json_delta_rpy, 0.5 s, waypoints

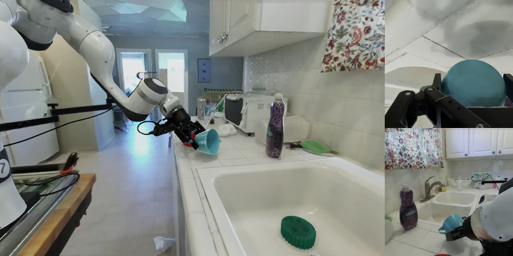R 528 259 255, 54 -54 -65, 70 71 -1, 78. Camera 364 -405 498, 18 95 -25, 98 -19 -1

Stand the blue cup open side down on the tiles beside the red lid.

{"arm": {"position": {"x": 1.2, "y": 1.7, "z": 6.3}, "rotation": {"roll": 7.3, "pitch": 5.5, "yaw": -0.4}, "grip": 0.44}}
